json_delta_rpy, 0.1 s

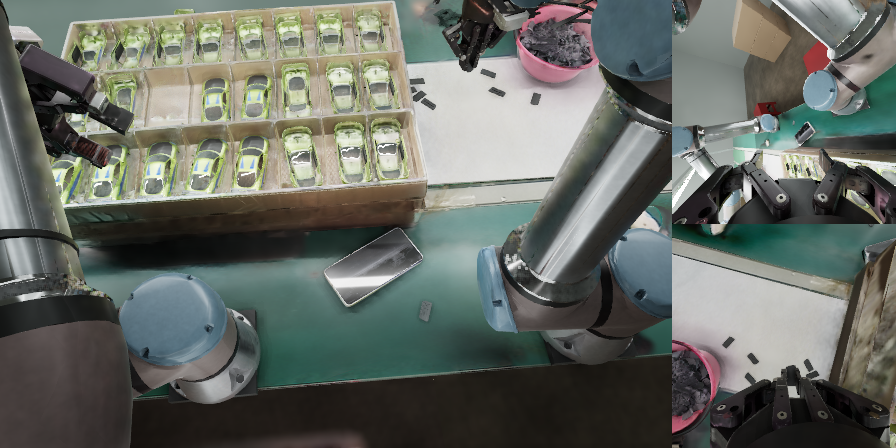R 489 -200 120, 0 0 -100, -23 97 0, 15. L 143 320 378, -23 -75 -62, 18 59 -79, 87. Camera -196 112 788, 47 -3 -88, -9 -100 -1

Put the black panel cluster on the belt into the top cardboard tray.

{"right": {"position": {"x": 0.0, "y": 1.9, "z": 5.1}, "rotation": {"roll": 0.0, "pitch": 0.0, "yaw": 0.7}, "grip": 0.06}}
